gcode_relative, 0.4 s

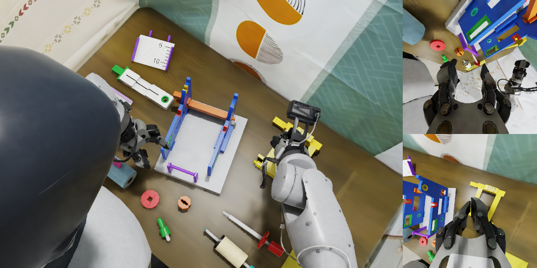R 506 -198 165, 63 33 -70, 31 -94 -16, 0. L 291 49 157, 12 -51 -85, 88 -35 33, 50. Camera 113 -203 1105, 28 19 -94, 55 -83 0

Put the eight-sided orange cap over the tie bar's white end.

T1 G91 G1 X3.5 Y-18.4 Z22.1 A-3.3 B-7.9 C-2.3 S0.3
T2 G91 G1 X-14.3 Y-30.5 Z-15.2 A5.9 B2.1 C-7.4 S50.9
